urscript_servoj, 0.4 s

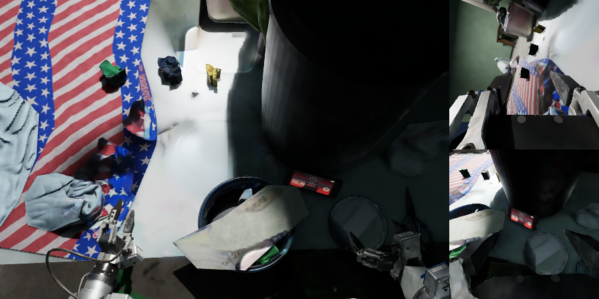R joints -121 50 42 115 34 -2 -7, 299 -321 228, 79 23 -57, 26 -96 -3, 101. L joints 94 -60 -16 -84 52 -9 -32, 378 255 168, 96 -21 -17, -23 -28 -93, 61. Camera 99 22 1188, 39 -1 -92, -4 -100 0
servoj([-2.1129, 0.8667, 0.7332, 2.0078, 0.5897, -0.0287, -0.1188]) # right
rq_move(0) # right
servoj([1.6427, -1.0550, -0.2812, -1.4745, 0.9049, -0.1576, -0.5539]) # left
rq_move(102) # left

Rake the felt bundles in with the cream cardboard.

servoj([1.5355, -0.9874, -0.1820, -1.2664, 1.1455, -0.2688, -0.7807]) # left
rq_move(105) # left
